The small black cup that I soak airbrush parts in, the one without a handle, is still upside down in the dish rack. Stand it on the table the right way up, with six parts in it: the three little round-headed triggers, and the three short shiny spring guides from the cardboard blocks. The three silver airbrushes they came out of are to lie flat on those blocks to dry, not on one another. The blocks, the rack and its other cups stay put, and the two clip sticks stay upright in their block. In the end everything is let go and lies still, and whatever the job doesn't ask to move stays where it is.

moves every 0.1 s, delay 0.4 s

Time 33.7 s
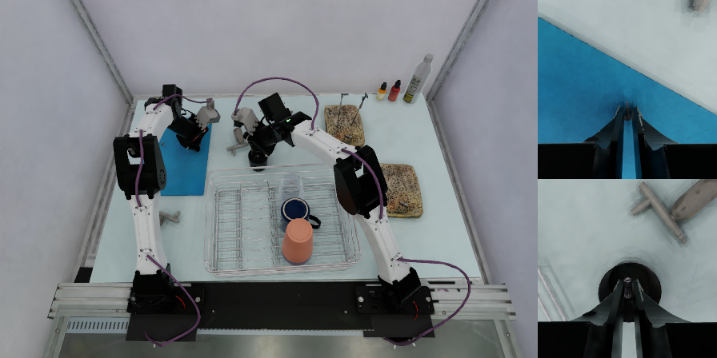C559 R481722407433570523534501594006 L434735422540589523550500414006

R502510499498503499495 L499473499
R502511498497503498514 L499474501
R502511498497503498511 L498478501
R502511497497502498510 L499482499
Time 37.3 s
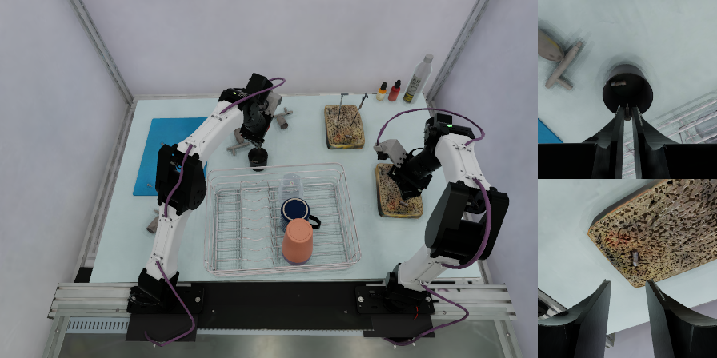C559 R593715364474596510555506583034 L488713410520591536588500452006

R503497499 L499499497
R503497498 L499499497
R502497497 L499499497
R502497496 L499499498
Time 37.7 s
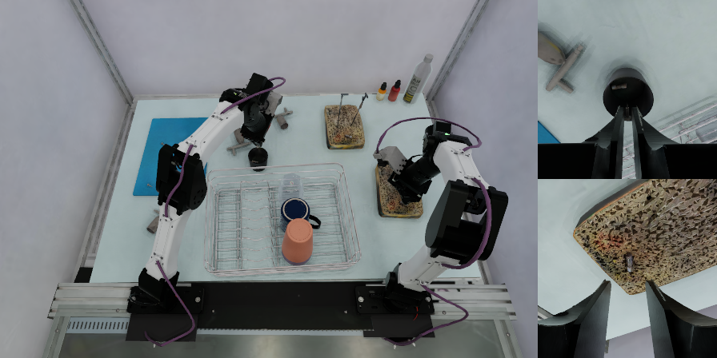C559 R595720365476596513554502584034 L488713410520591537588500453006

R501497496 L499499498
R501497497 L499499498
R499497497 L499499498
R499497498 L499498498
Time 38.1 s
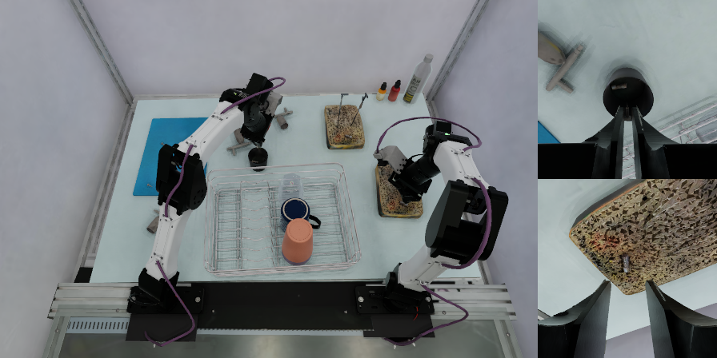C559 R595720365477596514554501584034 L488713410520591537588500453006

R500500500 L500500500
R500500500
hold
hold
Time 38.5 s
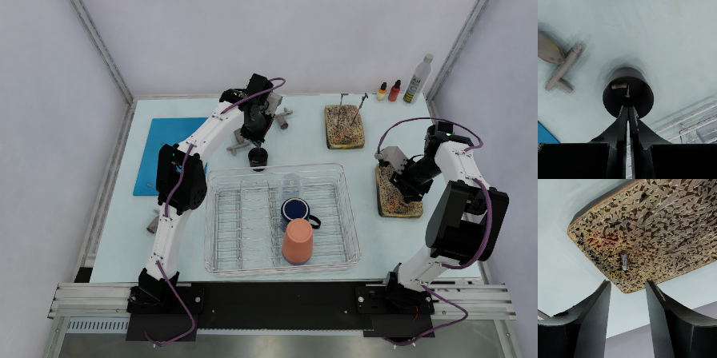C559 R596720365477596514553501585034 L488714410520591537588500453000

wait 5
L500503499500500500514
L499506499499500501509
L499509499499500501508
L500508500
L500509500499500500500
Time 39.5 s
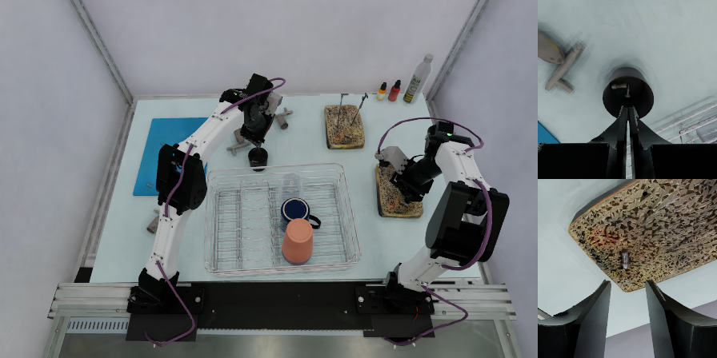C559 R596720365477596514553501585034 L488714410520591537588500453000

L500509501
L501507503500500500500
L501509502
L501511501
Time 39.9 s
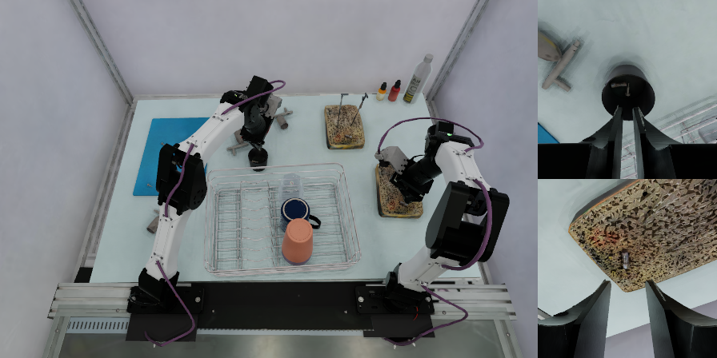C559 R596720365477596514553501585034 L487716409519592535588500453009

L501512501499500501500
L501512502
L502510503
L501513503499500501500
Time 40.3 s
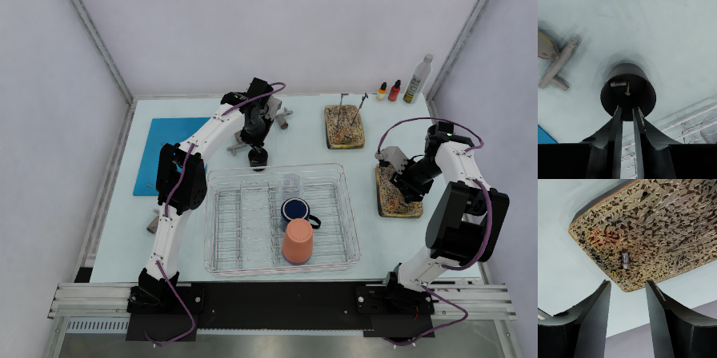C559 R596720365477596514553501585034 L487718408518592534588500453009

L501515502
L500517502498500501500
L500520501497500502500
L500522501496500502500
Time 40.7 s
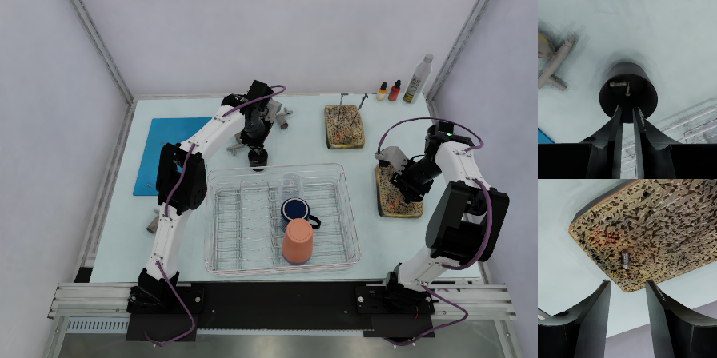C559 R596720365477596513553501585034 L486719408518593533588500453009

L500524500495500503500
L500524500495500503500
L500521500495500502500
L500517501496500502500
L500515501496500502500
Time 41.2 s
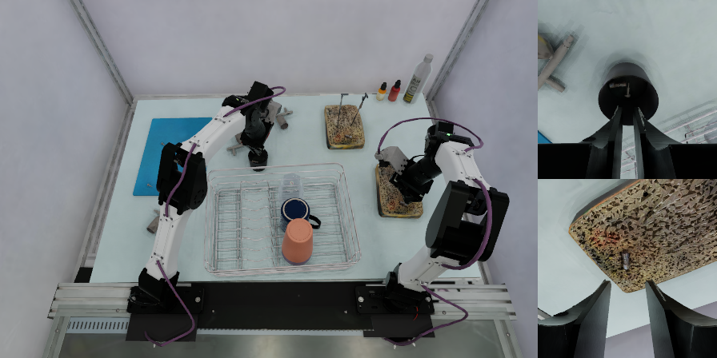C559 R596720365476596513553501585034 L486721408517593532588500453009

L501515500496500503500
L500517499495500503500
L499518498495500503500
L498517498495500503500
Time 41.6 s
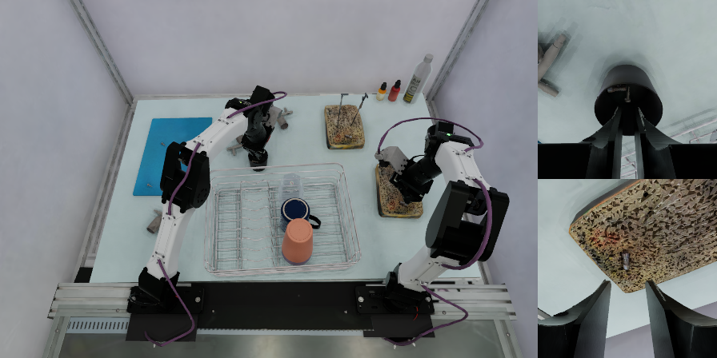C559 R596720365476596514553501585034 L486726407516594529588500453009

L499517498495500503500
L499517499495500503500
L499516499495500503500
L498517498495500503500
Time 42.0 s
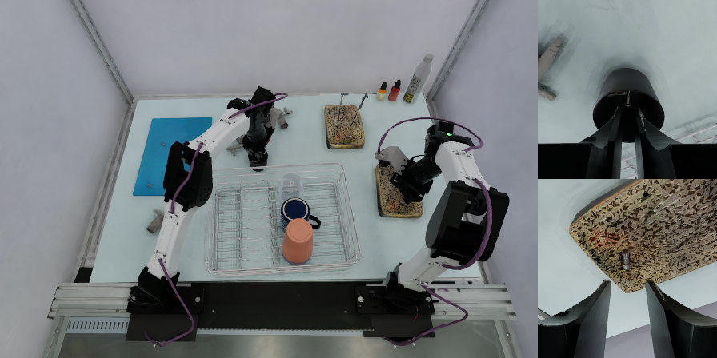C559 R596720365476596514553501585034 L486728407514595526588500453009

L499516498495500503500
L499515498496500502500
L499514499496500502500
L498514498497500502500
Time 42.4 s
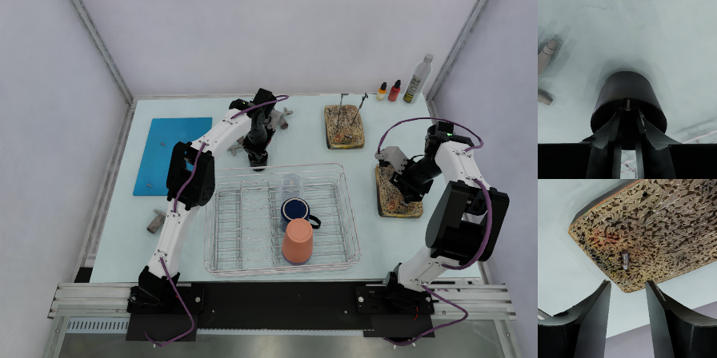C559 R596720365476596514553501585034 L486730407513596524588500453009

L499515498497500502500
L499516498497500502500
L499517498497500502500
L499518498497500502500
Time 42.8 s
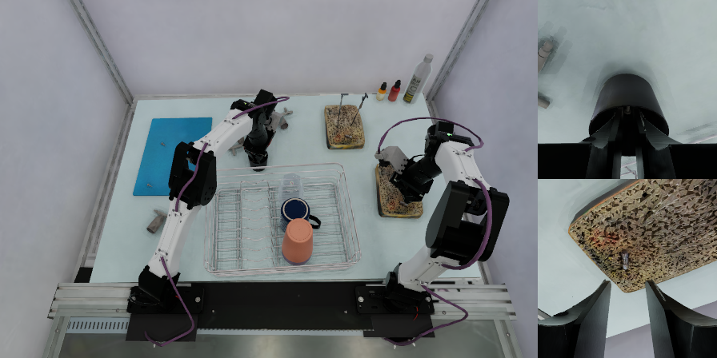C559 R596720365476596514553501585034 L486732407512597522588500453009

L499519498497500502500
L499518499497500502500
L498517499497500502500
L498517499497500501500
L499515499
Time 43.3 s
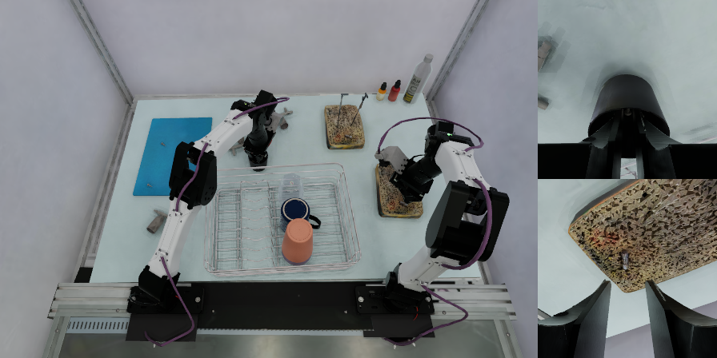C559 R596720365476596514553501585034 L486733407512597522588500453009

L500514499
L500513499
L500510500
L499509500
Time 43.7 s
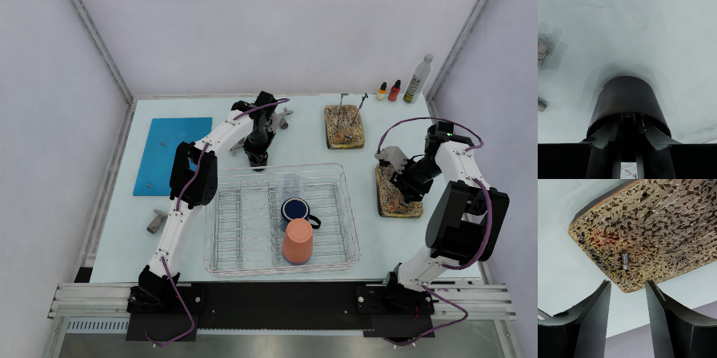C559 R596720365476596514553501585034 L486734407511597521588500453009

R498509500 L500509500
R495518499 L500509500
R495524499 L500509500
R493528497 L500509500
R495526496 L500509500
R496522498 L500509500
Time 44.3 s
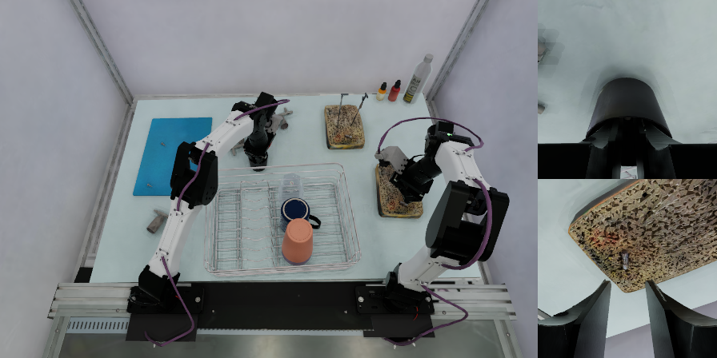C559 R596720365476596514553501585034 L486735407511597520588500453009

R495518498 L500509500
R495516497 L500509500
R495515496 L500509500
R495515495 L500509500
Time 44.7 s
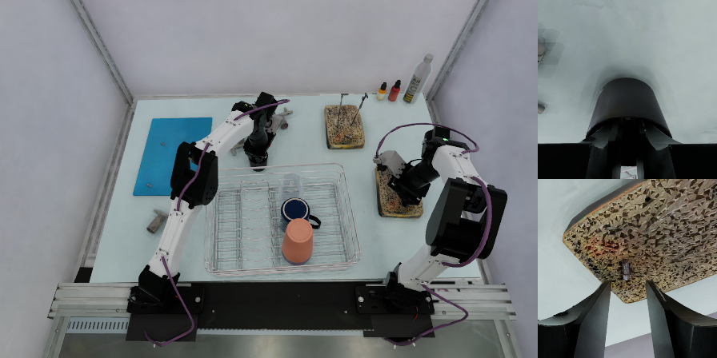C559 R596725365476596514553501585034 L486735407511597520588500453009

R495513495 L500509500
R495512494 L500509500
R494510494 L499509500499500501491
R494509494 L499509500499500501491
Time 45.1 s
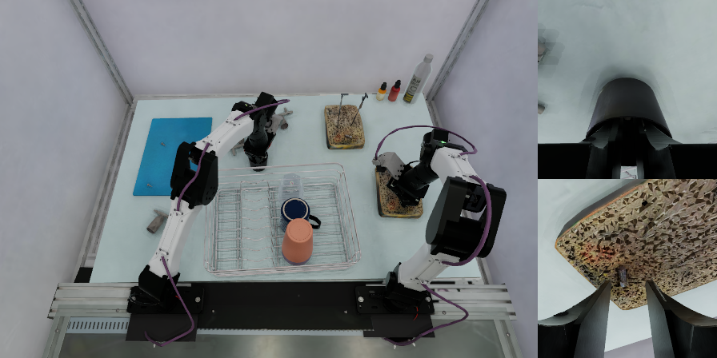C559 R596727365477596515553500585034 L486735407511597520588500453009

R494509493 L501509499
R494509493 L501509499
R495508494 L500509499
R497504497 L500509499
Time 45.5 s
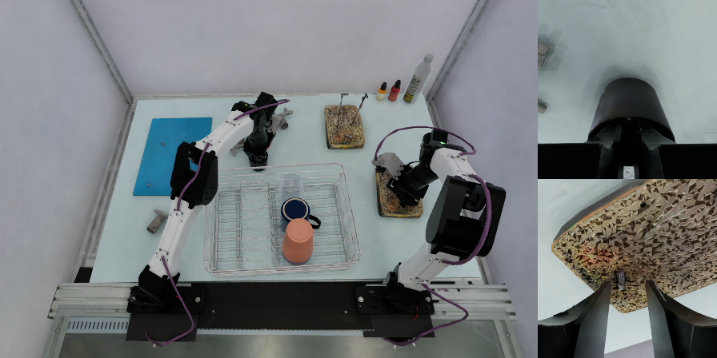C559 R596728366477596515553499585034 L486735407510597521588501453002

R498503498499499500466 L500509500
R498503498499499500466 L500509499
R497503496499499501478 L499509500
R496503493497499501495 L500508499
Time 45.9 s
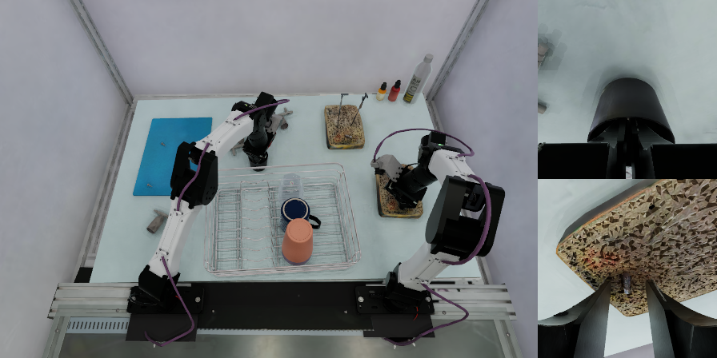C559 R596730365477596514554501584034 L486735407511597521588500453000

R497503493497500501495 L500508499
R497503493497500501495 L500508499
R497494493497500501495 L500501500500500500500
R497485493497500501495 L500494500
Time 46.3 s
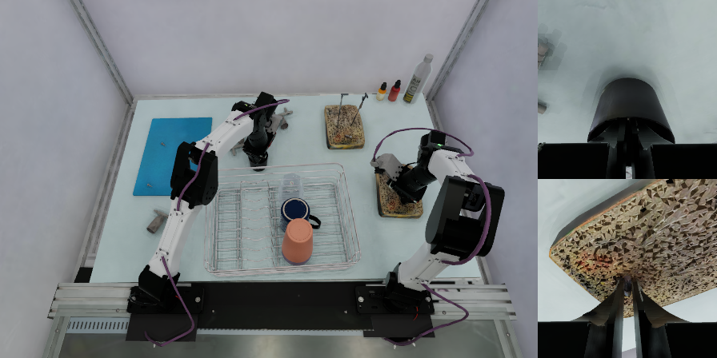C559 R596730366478596516553498585006 L486735407511597521588500453000

R497480493497500501495 L501488501502500499500
R497476494 L501483502504500498500
R500476499 L501483502504500498500
R502477506503500500495 L500484502504500498500
R503480508505500499495 L501484502504500498500
R503481509505500499495 L501484502504500498500
R504481510506500499495 L501484502504500498500
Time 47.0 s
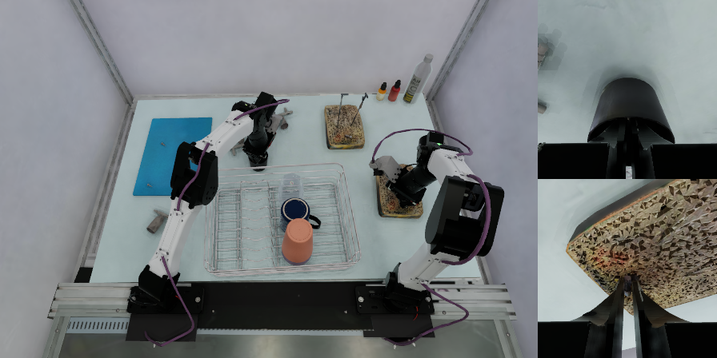C559 R594729362476597510553505585006 L486735407511597521588500453000

R504481510506500499495 L501484502504500498500
R504483510506500499495 L501484502503500498500
R503489507504500499495 L501485502503500498500
R502496502 L501485502502500498500
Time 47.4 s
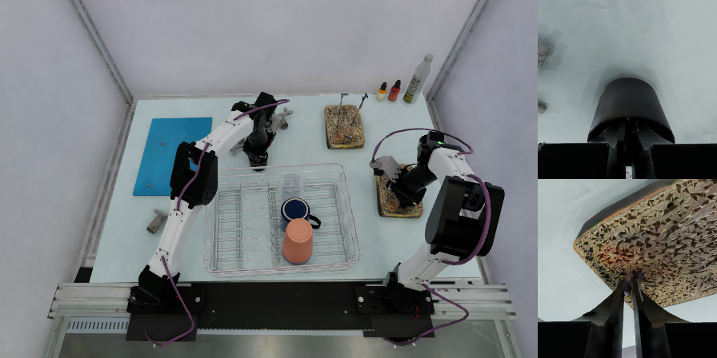C559 R594728362475596509553506585006 L486735407511597521588500453000

L501487502
L501491501
L501496500
hold
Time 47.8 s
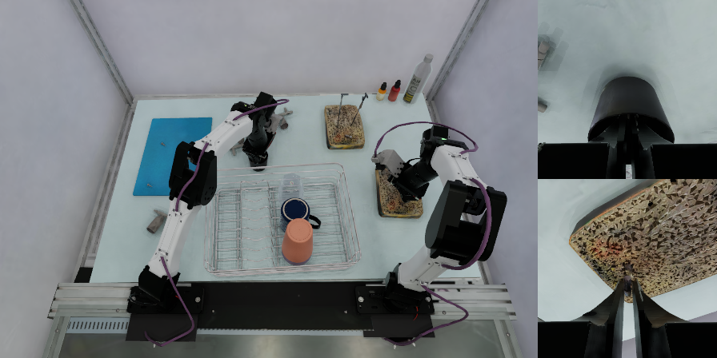C559 R595723365476596514553501585006 L486734407511597522588500453000

hold
hold
hold
hold
